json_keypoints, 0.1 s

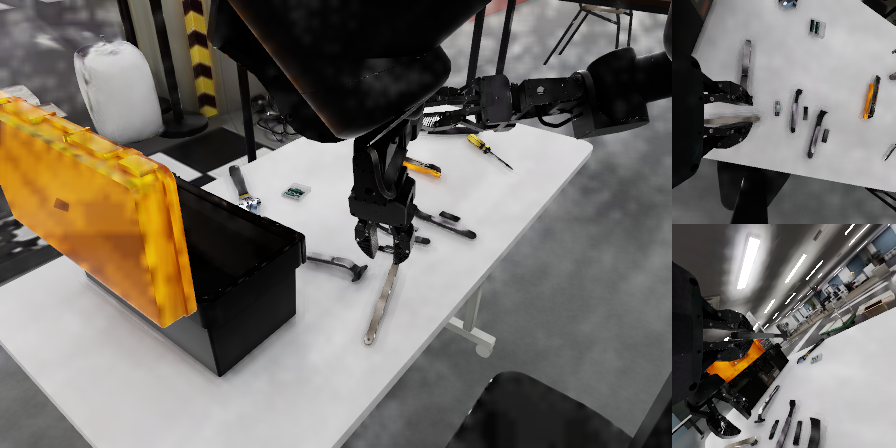R 363 -56 215, 77 63 -9, -45 43 -78, 14. L 294 121 56, 10 -30 -95, -96 -28 -1, 31. Camera -36 663 544, 51 -65 -57, -79 -62 0
{"right": {"points": [270.3, -130.9, 225.7, 370.5, -62.9, 227.8, 355.5, -48.3, 201.4]}, "left": {"points": [281.9, 156.2, 170.3, 269.1, 113.4, 56.1, 318.0, 127.9, 56.6]}}

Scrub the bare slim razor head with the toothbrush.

{"right": {"points": [270.3, -130.9, 225.6, 367.4, -59.8, 222.4, 358.5, -51.2, 206.7]}, "left": {"points": [250.8, 207.5, 176.7, 238.8, 165.5, 62.1, 286.2, 181.4, 62.3]}}
